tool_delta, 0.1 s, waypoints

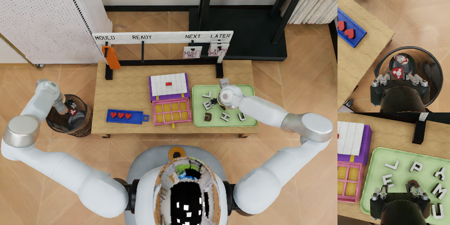R 255 1279 454, -5 97 24, 98 0 20, 51. L -548 1286 402, 1 100 0, -80 0 -61, 33. Camera 1584, -1 96 29, 100 1 0

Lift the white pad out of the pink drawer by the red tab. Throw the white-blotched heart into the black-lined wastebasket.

R476525493498505505501 L489511498500500501489
